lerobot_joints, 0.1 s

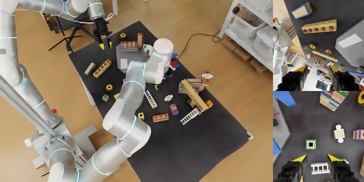R joints 32 -57 -13 86 -32 27 58, 690 -88 88, -1 0 -100, -21 -98 0, 45. L joints -14 -28 37 96 -21 13 -77, 556 287 187, -21 -79 -58, 94 0 -34, 45. Camera 181 -611 1260, 28 41 -87, 83 -56 0
{"right_j1.pos": 32.5, "right_j2.pos": -57.0, "right_j3.pos": -13.3, "right_j4.pos": 86.4, "right_j5.pos": -31.7, "right_j6.pos": 27.0, "right_j7.pos": 58.1, "right_grip.pos": 53, "left_j1.pos": -14.4, "left_j2.pos": -28.1, "left_j3.pos": 37.4, "left_j4.pos": 96.5, "left_j5.pos": -21.2, "left_j6.pos": 13.3, "left_j7.pos": -76.6, "left_grip.pos": 53}

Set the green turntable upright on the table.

{"right_j1.pos": 31.6, "right_j2.pos": -60.2, "right_j3.pos": -13.5, "right_j4.pos": 81.6, "right_j5.pos": -31.3, "right_j6.pos": 26.2, "right_j7.pos": 57.6, "right_grip.pos": 54, "left_j1.pos": -14.4, "left_j2.pos": -28.1, "left_j3.pos": 37.4, "left_j4.pos": 96.5, "left_j5.pos": -21.2, "left_j6.pos": 13.3, "left_j7.pos": -76.6, "left_grip.pos": 54}
